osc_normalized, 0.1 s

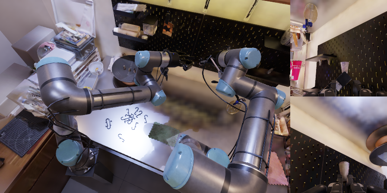R 486 -304 423, 69 27 -67, -36 93 0, 10. L 461 -246 437, 34 -89 -29, 93 36 0, 31. Camera -192 -24 1038, 56 3 -83, 6 -100 0

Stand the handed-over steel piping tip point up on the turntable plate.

[0.000, 0.000, 0.000, 0.000, 0.000, 0.000, 1.00, 0.008, -0.019, -0.024, 0.000, 0.000, 0.000, 0.31]
